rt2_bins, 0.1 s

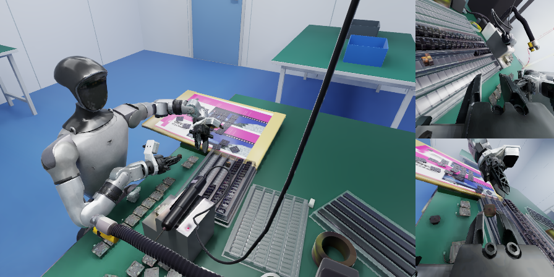R 184 159 125, 34 92 -20, 87 -23 44, 20. L 250 235 141, 48 -81 -34, -52 -57 64, 29. Camera 641 -440 729, -39 72 -57, 88 47 0

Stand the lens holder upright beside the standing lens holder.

0 126 128 127 125 131 129 229 130 129 128 132 128 130 160
